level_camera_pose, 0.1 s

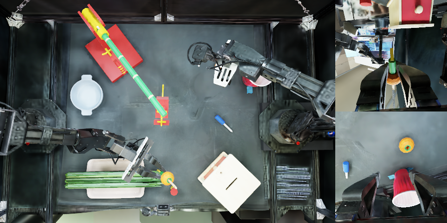R 228 889 200, 15 99 -4, 35 -2 94, 55. L 2 825 -149, 84 18 -50, 51 -1 86, 11. Camera 1005, 2 100 6, 100 -2 0
R557722300515599496535498594055 L500706213584518450551499586011

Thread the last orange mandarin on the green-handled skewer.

R557726306514599493542500591056 L500706213585518450551499586000
